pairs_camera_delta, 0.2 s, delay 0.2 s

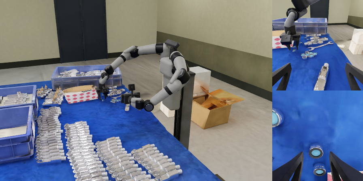R -278 64 2044, 0 94 34, -92 13 -37, 42. L -55 31 1774, -28 -33 90, 96 -9 26, 89. Camera 787, 0 -94 -34

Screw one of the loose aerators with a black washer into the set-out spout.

R: position x=+1 y=+12 z=+4 rotation rx=+0.0 ry=-0.3 rz=-0.2 grip=+1 | L: position x=+0 y=+0 z=+0 rotation rx=+0.0 ry=+0.0 rz=-0.1
